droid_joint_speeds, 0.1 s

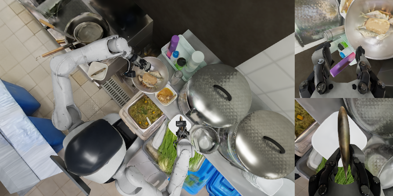R joints -65 -20 70 -112 -26 -18 62, 440 -314 107, 46 29 -84, 70 -70 14, 18. L joints -34 -44 29 -76 103 -25 53, 540 159 296, 21 -67 -71, -27 66 -70, 56. Camera 297 -85 1348, 10 9 -99, 70 -72 1

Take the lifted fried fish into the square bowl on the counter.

[-0.06, -0.06, -0.08, 0.08, -0.15, -0.01, -0.15, 0.87, 0.00, 0.00, 0.00, 0.00, 0.00, 0.00, 0.00, 0.54]
